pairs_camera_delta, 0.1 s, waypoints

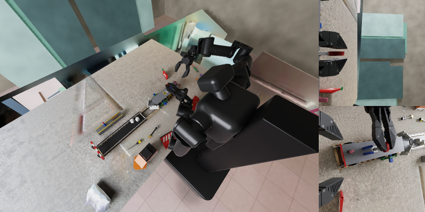R 176 -282 1131, -41 68 61, -54 -72 44, 89. L 72 -180 1080, -71 -60 38, 71 -61 36, 23. Camera 996, -1 -52 -85

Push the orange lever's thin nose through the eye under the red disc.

R: position x=+0 y=+0 z=+0 rotation rx=+0.0 ry=+0.1 rz=+0.0 grip=+1 | L: position x=+1 y=+1 z=+1 rotation rx=-0.1 ry=+0.4 rz=-0.6 grip=+1
